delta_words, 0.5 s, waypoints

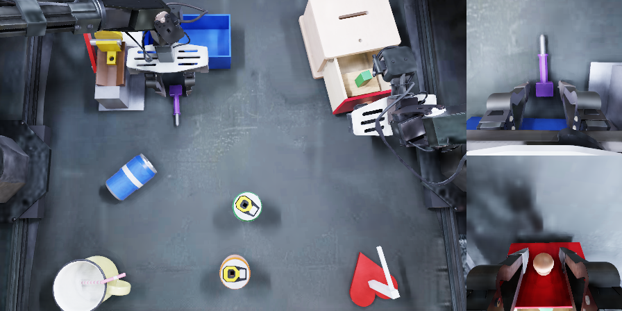R 267 694 215, -9 91 41, -98 -1 -19, 38. L -124 730 271, 1 98 -21, -100 0 -3, 42. Camera 744, 0 98 18, 100 0 0

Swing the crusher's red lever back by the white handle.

R right 1 up 13 near 5 tipaway 0 open 2 L left 1 up 14 away 3 tipaway 0 open 4
